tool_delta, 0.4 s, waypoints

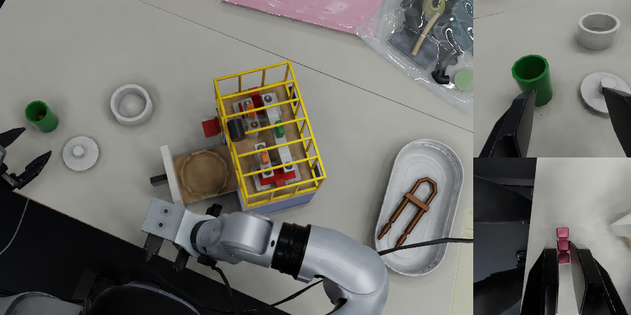R -90 901 108, -46 88 11, 30 4 95, 9. L -324 878 254, 58 38 72, 77 3 -64, 55. Camera 940, 0 97 26, 100 0 0

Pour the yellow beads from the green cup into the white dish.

R498512522499500495491 L507488498515513493501
